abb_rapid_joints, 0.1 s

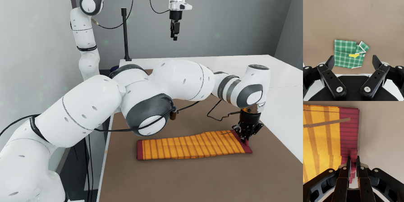R joints 5 53 19 -61 -18 118 -70, 762 -169 21, 9 1 -100, 99 9 9, 13. L joints -1 -5 -2 -95 -1 89 0, 526 411 342, -4 -1 -100, 1 -100 1, 88. Camera 297 -800 595, 7 87 -49, 100 -8 0
T_ROB_R: MoveAbsJ [5.4,53.2,18.7,-60.7,-18.2,117.7,-70.3], vmax, fine, tool0;
T_ROB_R: g_MoveTo 12.9;
T_ROB_L: MoveAbsJ [-1.2,-4.7,-1.9,-94.8,-0.8,88.9,0.0], vmax, fine, tool0;
T_ROB_L: g_MoveTo 87.6;

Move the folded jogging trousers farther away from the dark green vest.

T_ROB_R: MoveAbsJ [5.3,51.0,18.7,-62.6,-18.2,117.2,-69.4], vmax, fine, tool0;
T_ROB_R: g_MoveTo 0.2;
